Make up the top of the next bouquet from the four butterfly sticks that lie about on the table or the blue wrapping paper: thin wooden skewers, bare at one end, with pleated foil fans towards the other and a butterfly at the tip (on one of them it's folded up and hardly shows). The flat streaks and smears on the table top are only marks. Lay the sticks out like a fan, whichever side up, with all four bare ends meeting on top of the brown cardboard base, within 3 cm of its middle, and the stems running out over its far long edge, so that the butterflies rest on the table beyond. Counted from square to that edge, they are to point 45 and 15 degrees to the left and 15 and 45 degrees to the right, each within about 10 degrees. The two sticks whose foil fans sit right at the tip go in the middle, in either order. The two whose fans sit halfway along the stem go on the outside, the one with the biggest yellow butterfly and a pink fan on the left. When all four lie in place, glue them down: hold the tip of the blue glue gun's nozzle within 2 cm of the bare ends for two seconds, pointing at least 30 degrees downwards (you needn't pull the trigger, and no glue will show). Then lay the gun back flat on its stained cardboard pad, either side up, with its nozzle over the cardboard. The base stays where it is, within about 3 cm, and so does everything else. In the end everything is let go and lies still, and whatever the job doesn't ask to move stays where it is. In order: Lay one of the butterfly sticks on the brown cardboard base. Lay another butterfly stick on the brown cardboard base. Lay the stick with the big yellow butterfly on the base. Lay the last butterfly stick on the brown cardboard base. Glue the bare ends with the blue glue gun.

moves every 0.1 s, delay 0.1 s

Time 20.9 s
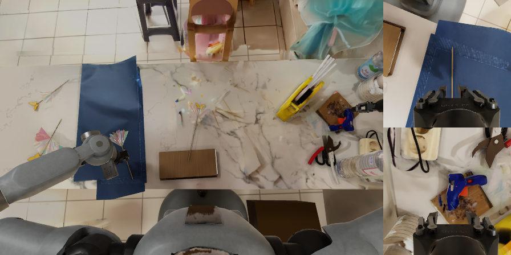C575 R661742334499598521400500496059e630609258 L418756282500600500408500461025e360629235

R500505501
R500504501
R501502501
hold
hold
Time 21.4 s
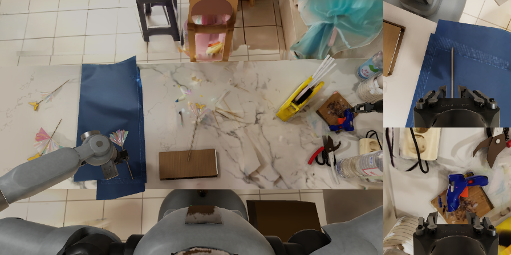C575 R662744334499598521400500496059e630611259 L418756282500600500408500461025e360629236

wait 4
L499502500
L499505500
L499505499499501500500
L499505498
L499506498
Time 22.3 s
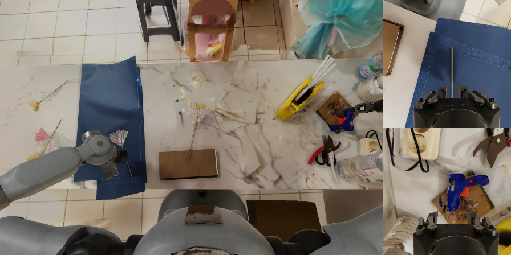C575 R662744335499598521400500497059e630611259 L417758283500600500408500462025e360629237

L499506497
L499506498
L500506499
L499505498
L499504498e502496507
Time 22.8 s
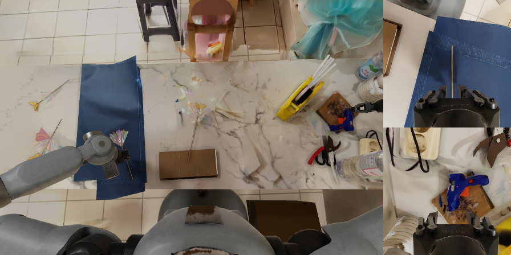C575 R662744335499598521400500497059e630611259 L417760283500600500407500462025e361629239

L500503498e502495508
L500502499
L500503499
L500503499
L499503498
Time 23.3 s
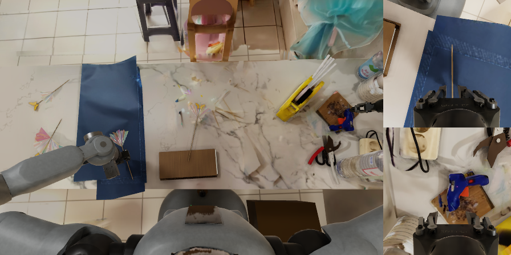C575 R662744335499598521400500497059e630611259 L417762283500600500407500462025e361628241

L500503498
L500503498
L500504498
L499504498
L500500500
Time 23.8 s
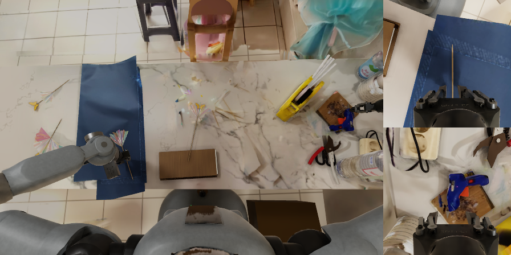C575 R662744335499598521400500497059e630611259 L417763283500600500407500462025e362628242

hold
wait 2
L500500500500500500489
L500501500500500500489
L500502499500500500484
L499503498500500500490
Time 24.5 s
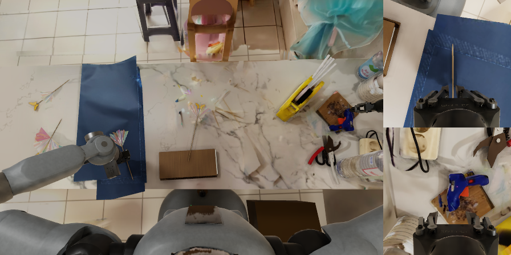C575 R662744335499598521400500497059e630611259 L417763283500600500407500462013e362628243

L499502498
L499501498
L499491498
L499481498
L502466499
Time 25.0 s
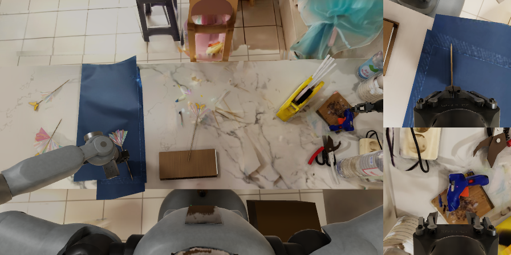C575 R662744335499598521400500497059e630611259 L416761283499600500407499462003e361628241

L504457500
L505472501
L504491501
L501499498
hold
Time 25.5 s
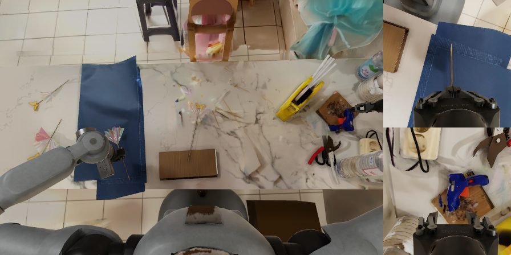C575 R662744335499598521400500497059e630611259 L417749283500600500407500462003e359628231

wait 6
L504500501
L507500502
L514500505499501500500
L519500506
L524500510499501500500
L528500510498501499500
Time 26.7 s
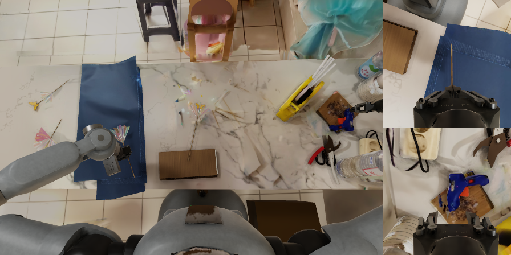C575 R662744335499598521400500497059e630611259 L424748285500600499407500463003e361626241

L529500512
L529500512499501500500
L530500511498501500500
L530500513499501499500
L530501512499501499500
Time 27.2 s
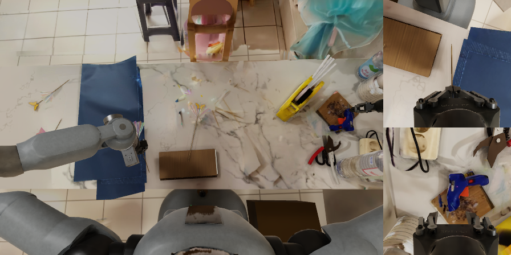C575 R662744335499598521400500497059e630611259 L440748290501600496407500464003e370623261

L530500512498501500500
L530500513
L529500514499501500500
L530501511
L530500513499501499500
